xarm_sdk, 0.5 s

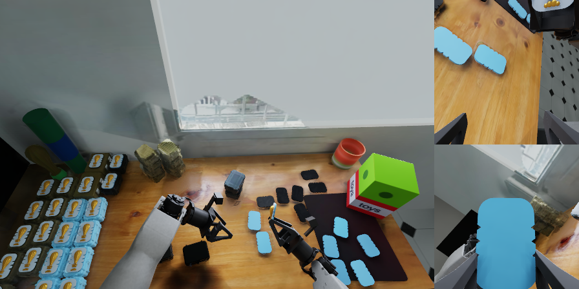R 431 -120 189, 66 70 28, 52 -15 -84, 50. L 420 34 143, -15 -82 -55, -78 -24 58, 72. Base. Camera 161 59 901, 65 0 -76, 0 -100 -1
right.set_servo_cartesian([430.6, -120.0, 189.1, -71.2, -27.6, -52.3])
right.set_gripper_position(468)
left.set_servo_cartesian([420.5, 34.2, 142.7, 133.4, -37.3, -40.2])
left.set_gripper_position(681)
base.move(0.0, 0.0, 0.0)

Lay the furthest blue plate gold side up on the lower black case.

right.set_servo_cartesian([430.7, -120.0, 189.2, -71.3, -27.6, -52.3])
right.set_gripper_position(81)
left.set_servo_cartesian([441.3, -16.5, 171.4, 107.7, -38.7, -19.6])
left.set_gripper_position(697)
